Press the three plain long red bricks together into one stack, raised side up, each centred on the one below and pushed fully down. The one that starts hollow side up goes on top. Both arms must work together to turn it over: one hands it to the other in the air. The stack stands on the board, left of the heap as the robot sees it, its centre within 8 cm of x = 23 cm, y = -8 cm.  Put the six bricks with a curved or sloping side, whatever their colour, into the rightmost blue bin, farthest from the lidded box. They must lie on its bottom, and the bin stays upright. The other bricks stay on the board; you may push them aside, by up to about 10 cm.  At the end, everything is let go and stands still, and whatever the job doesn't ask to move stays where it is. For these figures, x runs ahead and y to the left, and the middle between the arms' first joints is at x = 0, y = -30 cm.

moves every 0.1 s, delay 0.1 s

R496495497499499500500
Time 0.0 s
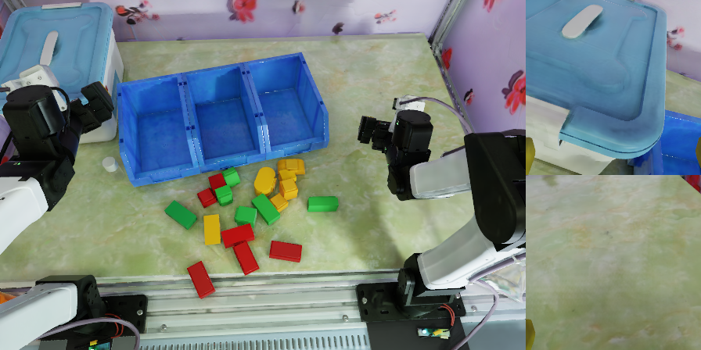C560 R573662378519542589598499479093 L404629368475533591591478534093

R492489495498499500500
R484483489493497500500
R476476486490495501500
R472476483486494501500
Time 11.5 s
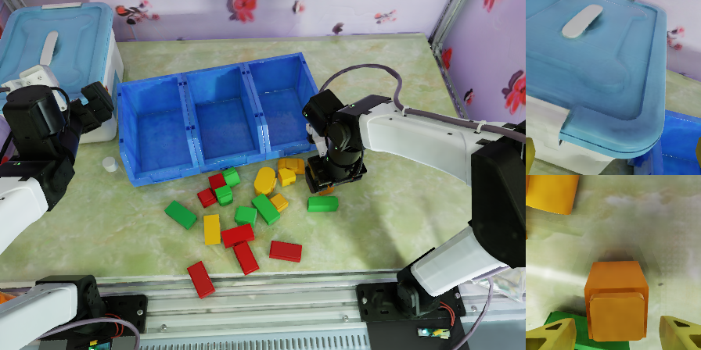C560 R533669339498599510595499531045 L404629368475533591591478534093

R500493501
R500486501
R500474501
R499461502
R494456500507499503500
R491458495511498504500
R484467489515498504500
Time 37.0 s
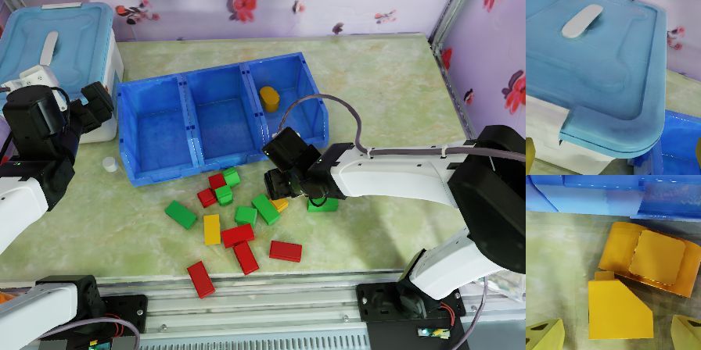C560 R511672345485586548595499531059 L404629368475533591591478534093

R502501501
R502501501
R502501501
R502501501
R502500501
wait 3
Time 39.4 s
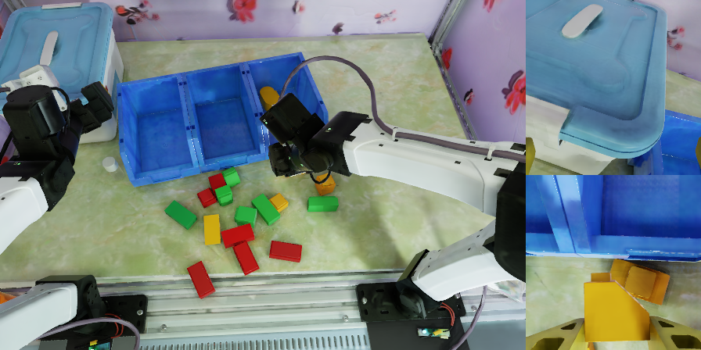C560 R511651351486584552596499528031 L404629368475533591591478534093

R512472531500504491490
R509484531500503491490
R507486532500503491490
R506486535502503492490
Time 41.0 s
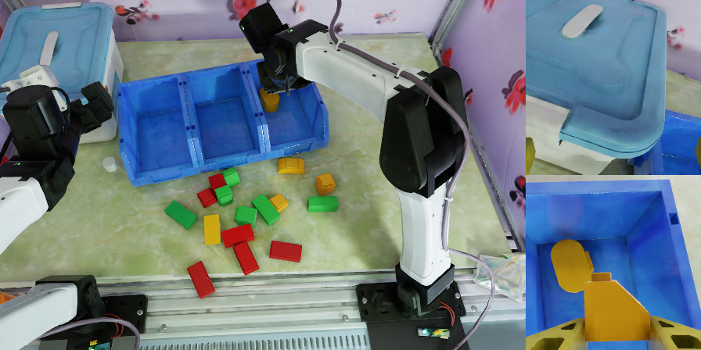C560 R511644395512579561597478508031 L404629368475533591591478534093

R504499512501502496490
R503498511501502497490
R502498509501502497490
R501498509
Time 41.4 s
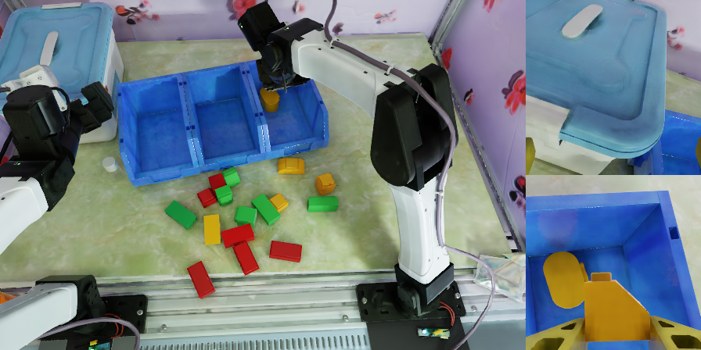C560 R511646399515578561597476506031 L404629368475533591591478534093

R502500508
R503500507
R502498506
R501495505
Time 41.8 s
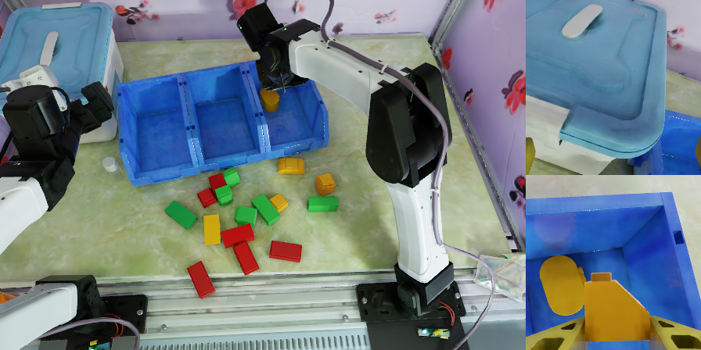C560 R511648400516578560597475506031 L404629368475533591591478534093

R500493505
R500492505
R500492505
R501494503
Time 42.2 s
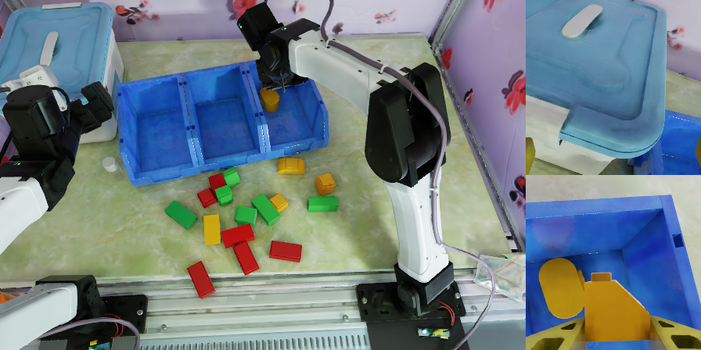C560 R511647400516578561597476505031 L404629368475533591591478534093

R502499500
R502502498
R501502498
R501502499
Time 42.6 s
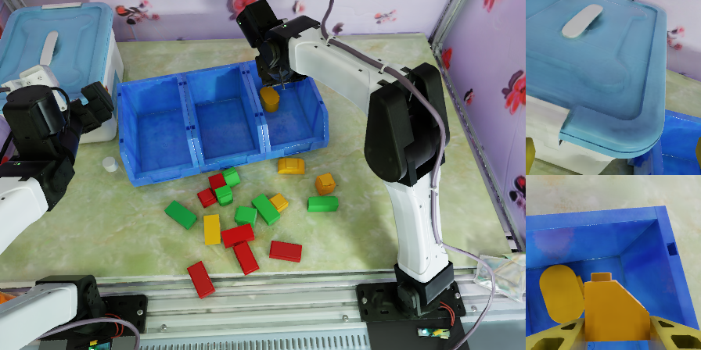C560 R511646401517577561597475505031 L404629368475533591591478534093

hold
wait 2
R501506500
R502513499
R503524498
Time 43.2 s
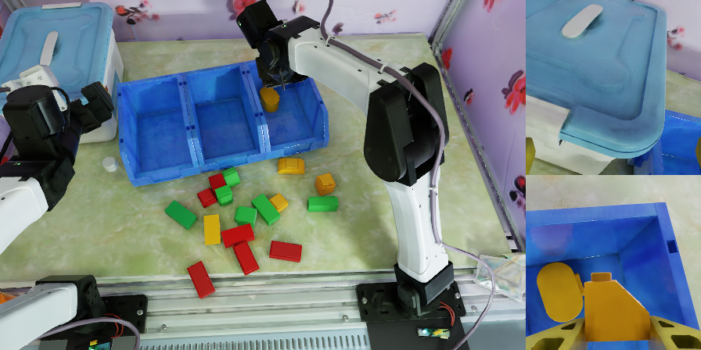C560 R512647401517577561596474505031 L404629368475533591591478534093

R504534497501501500490
R503534499
R501529503504500502490
R499525506505500503490
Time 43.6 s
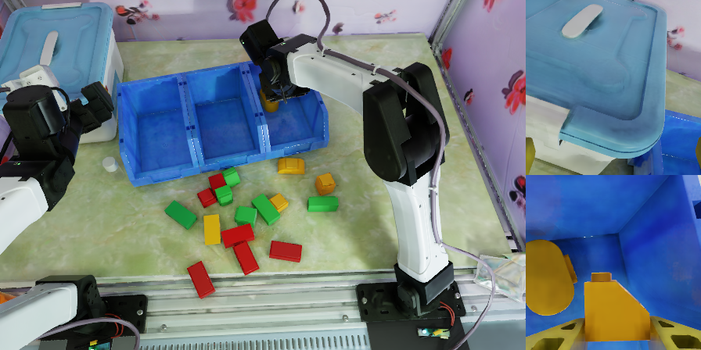C560 R514657399520579558596472506031 L404629368475533591591478534093

R499524506505500503490
R498518505504500503490
R498518504503500502490
R499517503
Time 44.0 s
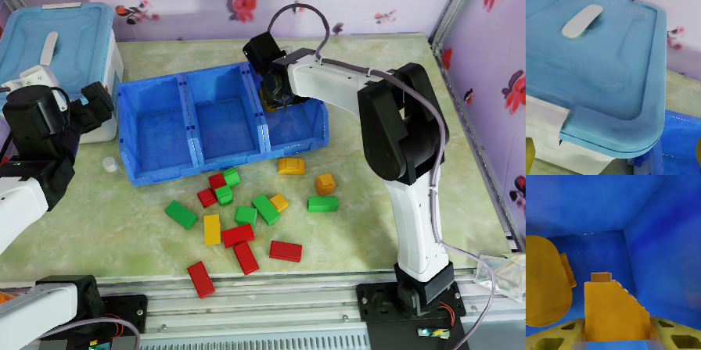C560 R514662400519578560596473505031 L404629368475533591591478534093

R499518502
R501519501
R501518501
R501517500
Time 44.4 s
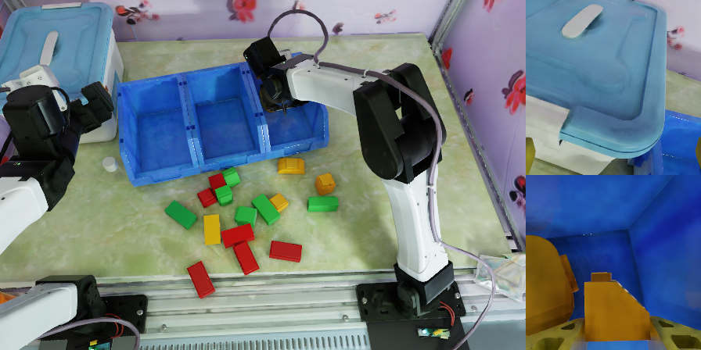C560 R514666400519577561596473504031 L404629368475533591591478534093

R500516500
R500516500
R500514499
R500511499
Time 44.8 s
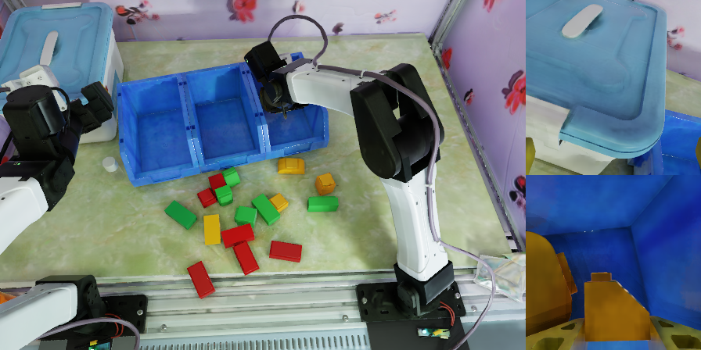C560 R514668401519577561596473504031 L404629368475533591591478534093

R500509499
R500508499
R500509499
R500509499
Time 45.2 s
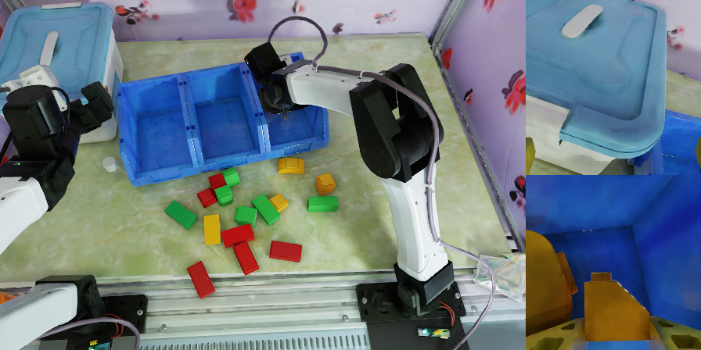C560 R514668401518577561596474504031 L404629368475533591591478534093

R500507499
R499504499
hold
hold
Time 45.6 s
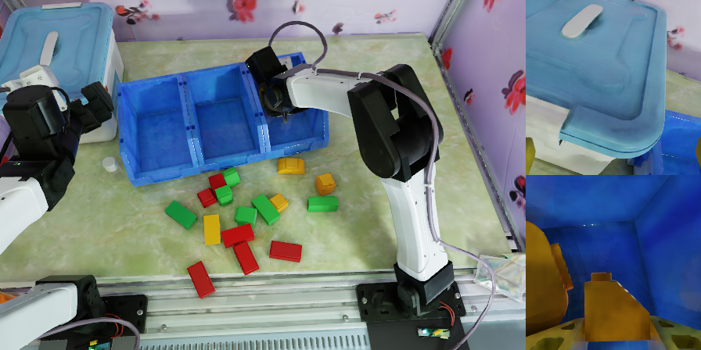C560 R514670400518577562596474504031 L404629368475533591591478534093

hold
hold
R500500499500500500514
R500500499500500500511
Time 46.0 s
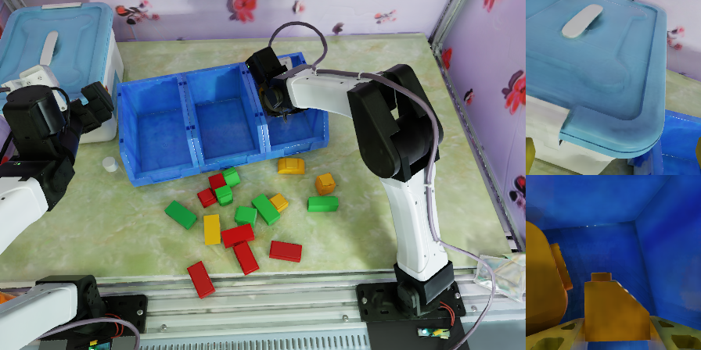C560 R514670400518576562596474504031 L404629368475533591591478534093

R500500499500500500509
hold
hold
hold
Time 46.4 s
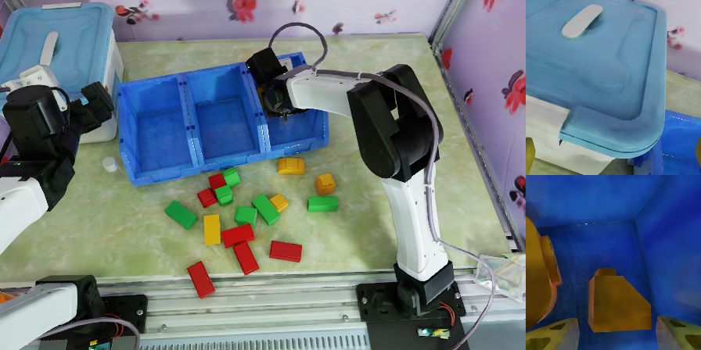C560 R515671400518577562596474504042 L404629368475533591591478534093

R498492499
R496484499
R495473499
R495462499
R494450500500499501500
R494443499499499502500
R494435493495497504500
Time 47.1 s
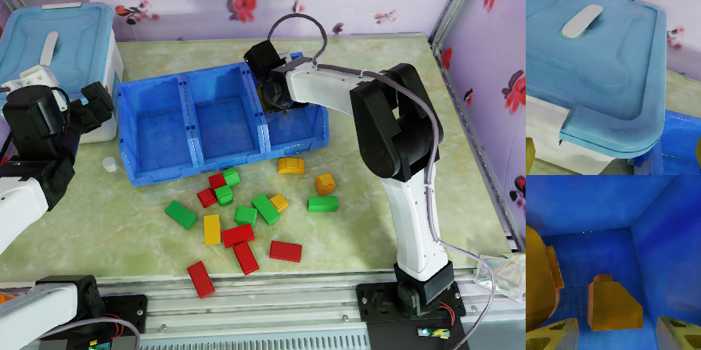C560 R514665401519577560596473505042 L404629368475533591591478534093

R494428488491495505500
R490426474487493507500
R487428460484491507500
R487446448483491505500
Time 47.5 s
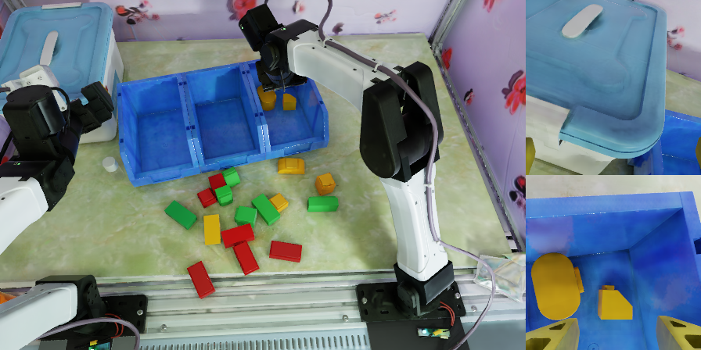C560 R510649401513581557597478509042 L404629368475533591591478534093

R488459442483491504500
R484472438484492504500
R481475439487493505500
R480477443489494506500
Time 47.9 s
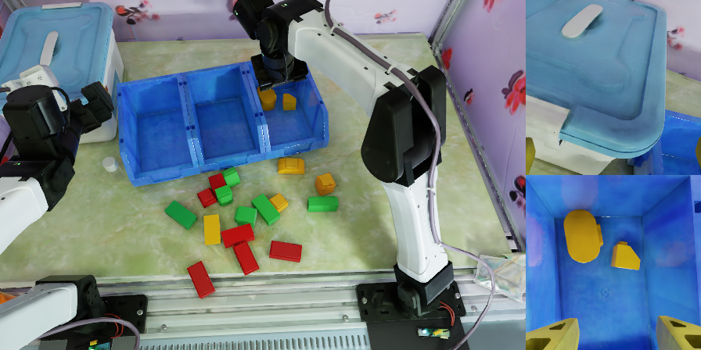C560 R506642388508589544596482521042 L404629368475533591591478534093

R481479444491495507500
R483486444491496506500
R483492444490497505500
R482495447491497505506
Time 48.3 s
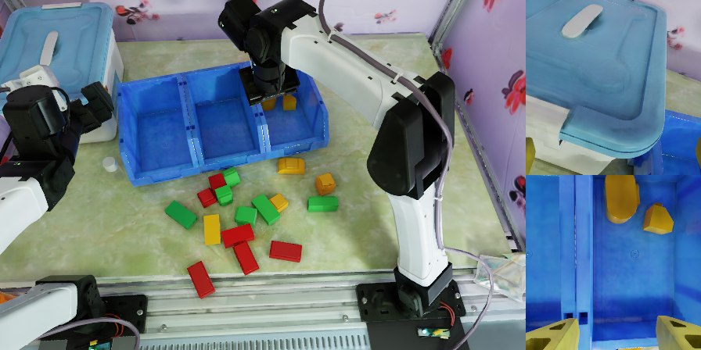C560 R500640376502592539595486527042 L404629368475533591591478534093

R481496448492497505506
R481496449492497505508
R480495451494498506505
R479495453495498506507
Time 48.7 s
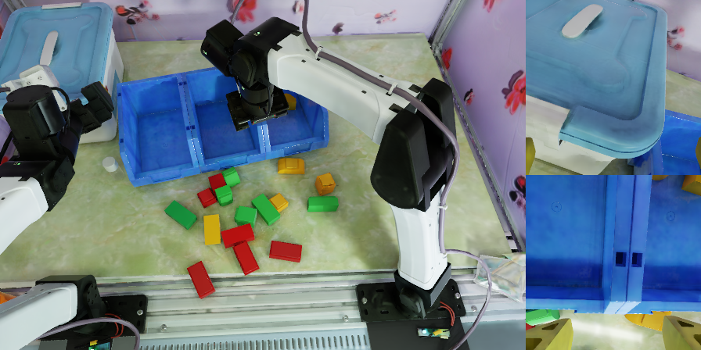C560 R493644361500595531594489533051 L404629368475533591591478534093

R479496455495498506505
R476496458497499507506
R475497459497499508500
R475499460498499508500
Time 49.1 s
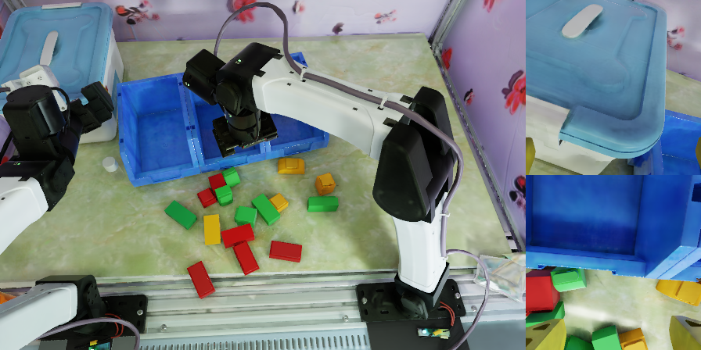C560 R488648350499596527593491536058 L404629368475533591591478534093

R474499462498499508500
R475499465499500507500
R477499468499500507500
R484497477499501506500
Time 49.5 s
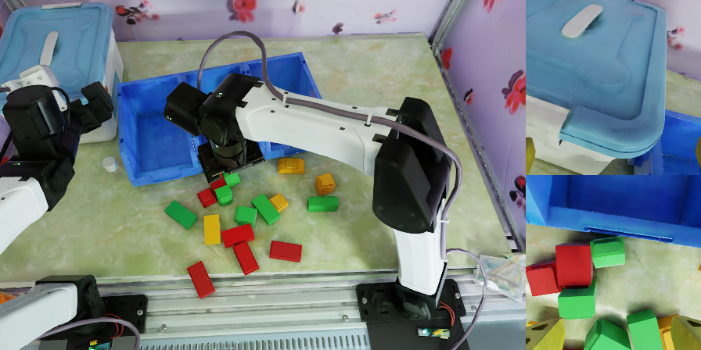C560 R481652340496596526592493540058 L404629368475533591591478534093

R488500482499501505500
R490501486499502505500
R491503485499501504500
R493504487499501503500
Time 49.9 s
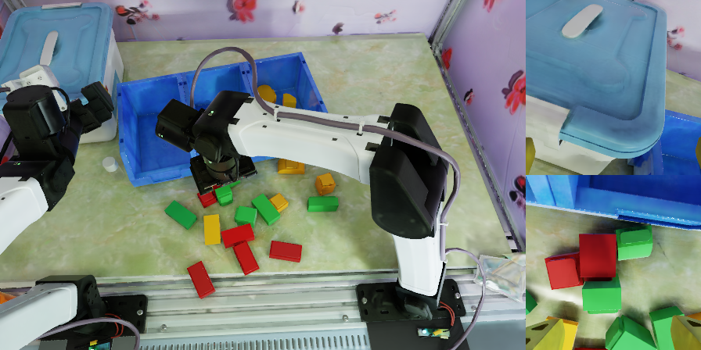C560 R477655336494596526592495539058 L404629368475533591591478534093

R495503490499501503500
R497503493
R498503494
R498503494
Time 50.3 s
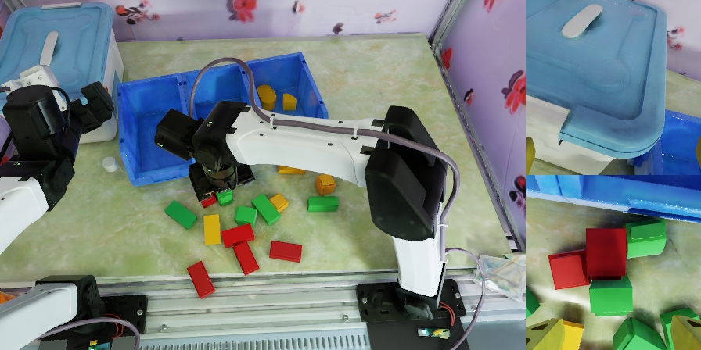C560 R476659334492596526592497539058 L404629368475533591591478534093

R498504494
R499504494
R499501494
R499499494
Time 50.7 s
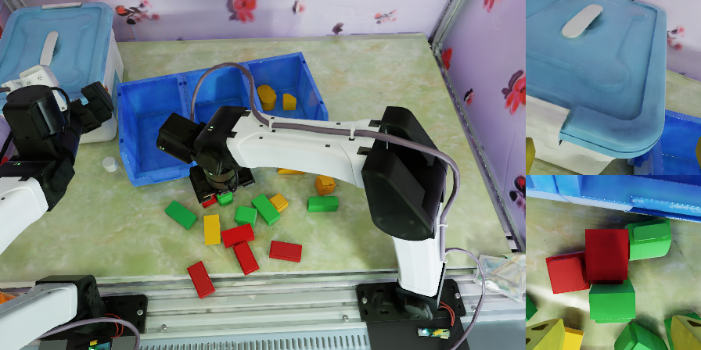C560 R476660335492596527592497539058 L404629368475533591591478534093

R499498494
R500498493
R500498493
R500498493
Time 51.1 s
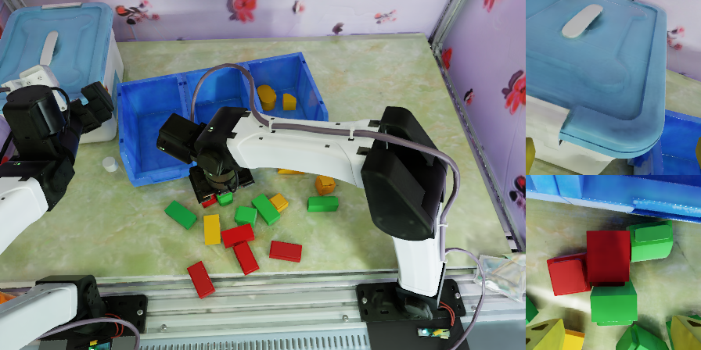C560 R476661335491596527592497539058 L404629368475533591591478534093

R500497494
R501497495
R502497496
R502497498
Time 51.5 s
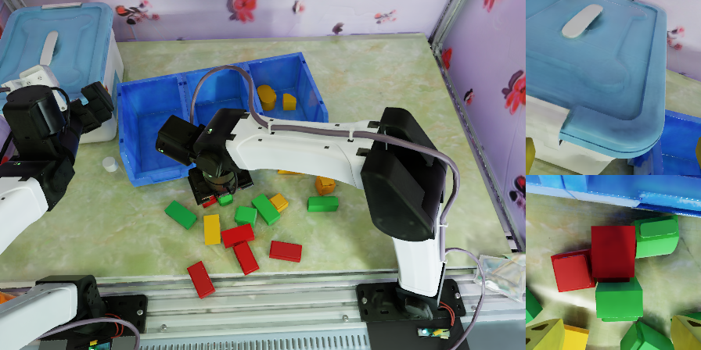C560 R475661334491596526592498538058 L404629368475533591591478534093

R501497499
R501497499
R501497499
R501497500
R501497500
R501497500
R501497500
